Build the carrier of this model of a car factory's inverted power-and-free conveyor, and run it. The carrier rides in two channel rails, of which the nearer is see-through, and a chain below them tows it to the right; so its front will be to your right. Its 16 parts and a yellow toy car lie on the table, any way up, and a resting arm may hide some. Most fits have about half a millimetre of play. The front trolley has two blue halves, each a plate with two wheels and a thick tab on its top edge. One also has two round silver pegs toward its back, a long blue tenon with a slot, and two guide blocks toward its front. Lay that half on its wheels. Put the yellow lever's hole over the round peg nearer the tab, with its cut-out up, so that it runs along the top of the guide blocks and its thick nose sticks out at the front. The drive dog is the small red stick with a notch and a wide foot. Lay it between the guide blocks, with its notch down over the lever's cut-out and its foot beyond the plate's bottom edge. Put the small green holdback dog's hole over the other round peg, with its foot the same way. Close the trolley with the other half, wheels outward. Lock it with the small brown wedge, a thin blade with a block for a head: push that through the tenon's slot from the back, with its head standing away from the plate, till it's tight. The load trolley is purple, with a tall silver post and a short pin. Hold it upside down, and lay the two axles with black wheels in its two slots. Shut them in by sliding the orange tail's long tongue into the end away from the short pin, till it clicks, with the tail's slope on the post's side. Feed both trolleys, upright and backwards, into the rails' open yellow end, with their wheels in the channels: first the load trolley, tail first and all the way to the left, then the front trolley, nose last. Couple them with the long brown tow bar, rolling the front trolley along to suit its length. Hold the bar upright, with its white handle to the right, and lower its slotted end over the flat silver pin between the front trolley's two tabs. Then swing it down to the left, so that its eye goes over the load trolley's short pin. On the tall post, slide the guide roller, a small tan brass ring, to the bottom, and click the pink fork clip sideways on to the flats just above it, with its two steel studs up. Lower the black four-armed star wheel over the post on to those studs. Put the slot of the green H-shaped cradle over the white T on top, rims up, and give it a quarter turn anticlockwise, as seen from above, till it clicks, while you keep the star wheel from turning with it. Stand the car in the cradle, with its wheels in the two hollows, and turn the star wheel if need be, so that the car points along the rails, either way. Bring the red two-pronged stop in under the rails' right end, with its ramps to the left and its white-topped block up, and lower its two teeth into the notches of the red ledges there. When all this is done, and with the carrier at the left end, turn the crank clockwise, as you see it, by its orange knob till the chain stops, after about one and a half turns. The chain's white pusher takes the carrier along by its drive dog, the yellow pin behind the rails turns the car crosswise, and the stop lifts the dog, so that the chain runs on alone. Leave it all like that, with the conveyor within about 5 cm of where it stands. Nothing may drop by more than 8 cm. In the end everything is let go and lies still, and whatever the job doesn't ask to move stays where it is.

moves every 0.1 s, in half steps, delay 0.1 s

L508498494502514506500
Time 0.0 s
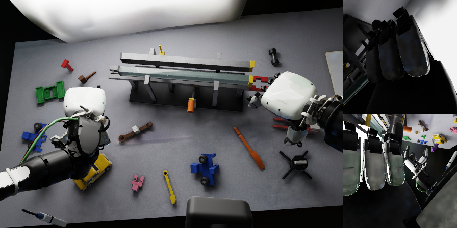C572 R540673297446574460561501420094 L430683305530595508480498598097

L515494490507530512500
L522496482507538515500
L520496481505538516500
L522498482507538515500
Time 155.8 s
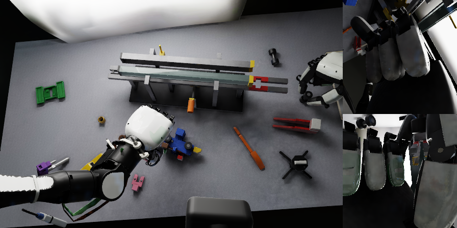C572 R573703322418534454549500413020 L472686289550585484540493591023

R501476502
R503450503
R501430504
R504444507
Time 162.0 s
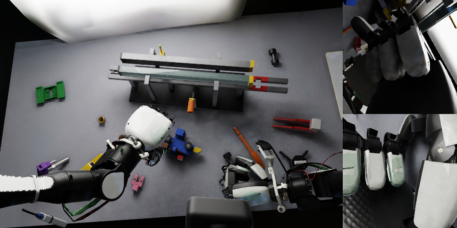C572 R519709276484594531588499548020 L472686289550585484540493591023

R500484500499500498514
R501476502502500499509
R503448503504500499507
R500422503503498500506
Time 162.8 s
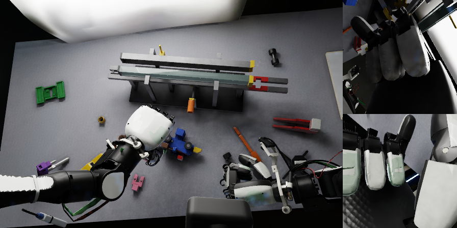C572 R519699275485594530588499548028 L472686289550585484540493591023

R498494501
R498494501
R500496500
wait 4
L500476500504498499500
L500452500507496496500
L474454490503484497500
L445472483494474499500
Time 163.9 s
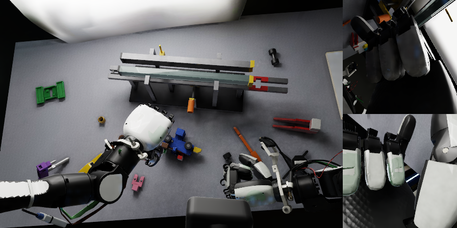C572 R519699275485594530588499548028 L471680289553584488537490592023

L425494478488470504500
L421506479488470510500
L439508482489476509500
L442508483491478508500
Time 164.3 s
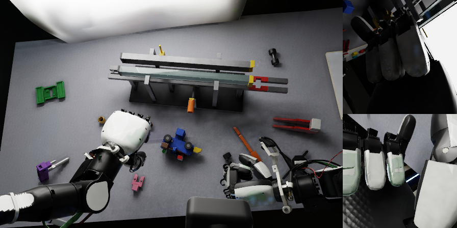C572 R519699275485594530588499548028 L458680284552585491518500598023

L435508481489476509500
L436508482490478510500
L435506486493478511500
L431506484492476512500
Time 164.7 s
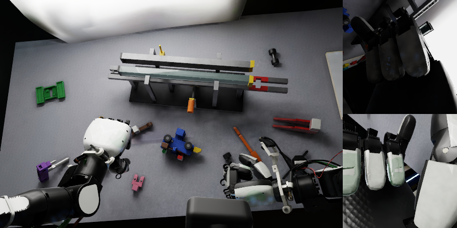C572 R519699275485594530588499548028 L447682281549587493503506600023

L428506484493476513500
L429504486493478513500
L425506484494478515500
L426504485494478515500
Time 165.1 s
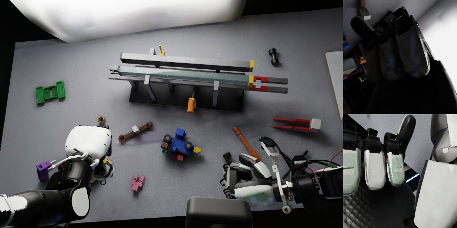C572 R519699275485594530588499548028 L432683277543590496484512598023

L423504485494478515500
L423504485494478515500
L419504483494478518500
L451502491497488513500
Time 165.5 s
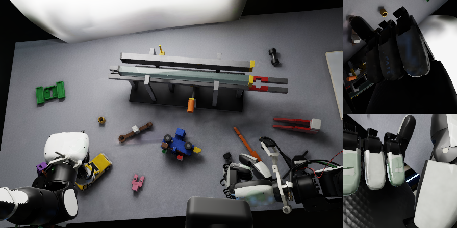C572 R519699275485594530588499548028 L420684274535594497469514594023

L450502492499488511500
L440502490499484511500
L422504483497482515500
L447502492499488511500
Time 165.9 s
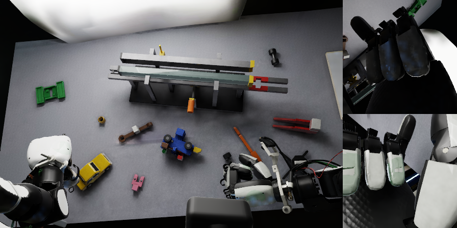C572 R519699275485594530588499548029 L408684272528596500458512590023

L444502491499488511500
L437502492502486512500
L420500488500484516500
L447502492499488511500
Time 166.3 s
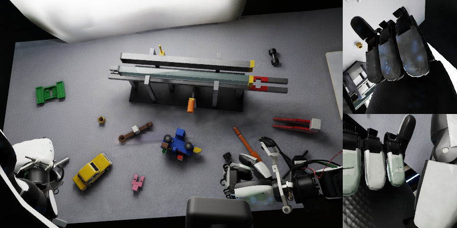C572 R519699275485594530588499548029 L397684270521598503449508586023

L445500493502490512500
L439498495506488511500
L428496491503486513500
L444500494503490510500
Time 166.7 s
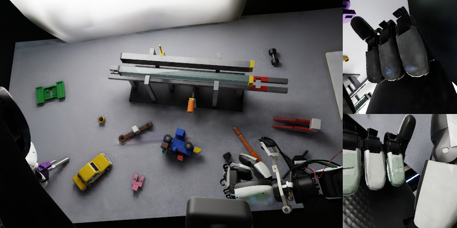C572 R519699275485594530588499548029 L386683269513599507441502581023

L466516497503494503500
L482528497503494497500
L489530496502494496500
L492528496502496496500
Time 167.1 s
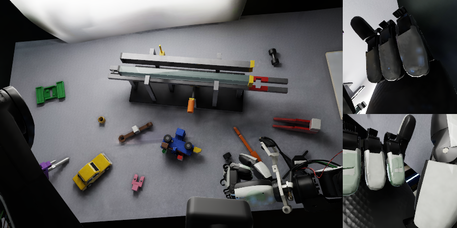C572 R519699275485594530588499548029 L380687269512599510438500578023

L493522498
L493520498502498496500
L494518499
L494518499500498497500
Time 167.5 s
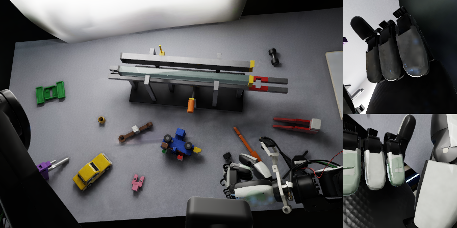C572 R519699275485594530588499548029 L379690269514598511437500578023

L494518499500496497500
L496512498
L499506498
hold
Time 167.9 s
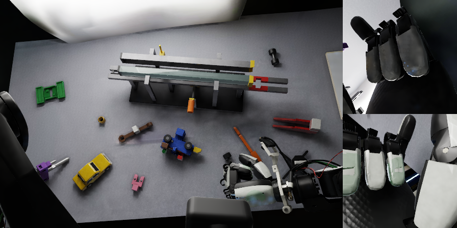C572 R519699275485594530588499548029 L379692269514598511436500577023

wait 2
L511522507
L521540516500502500500
L527540517
L520532512
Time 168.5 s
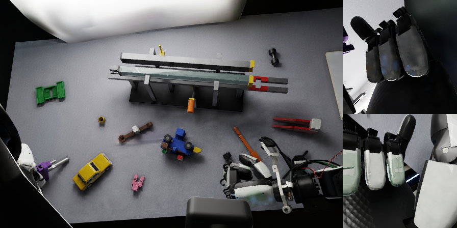C572 R519699275485594530588499548029 L382697271514598511437501578023

L512520508
L509514508
L505508503500500500475
L501504502500500500475
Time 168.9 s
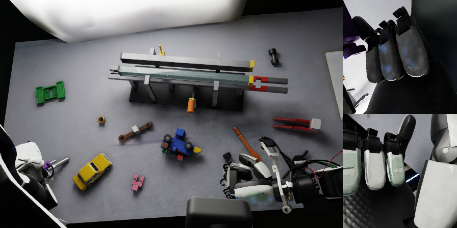C572 R519699275485594530588499548029 L384700273515598511437501577018

L500500500500500500486
L500500500500500500486
L500500500500500500486
L500488500
L500476497
L499452498
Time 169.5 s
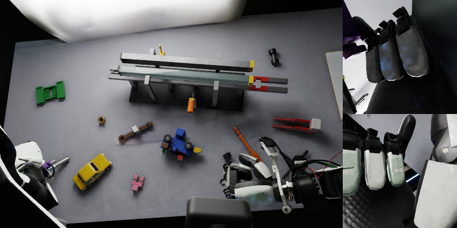C572 R519699275485594530588499548029 L384699272516598511436501577017

L497434500
L495450504
L497476505
L500494503
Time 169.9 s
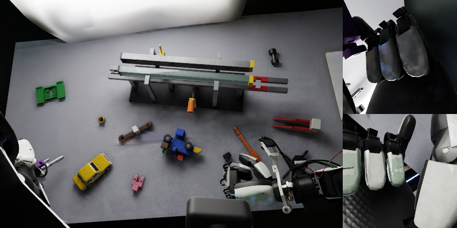C572 R519699275485594530588499548029 L383690273515598512436500577017

hold
hold
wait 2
R487480497491502505500 L521494506496492493490
R477458493482502512500 L539490512493482488490
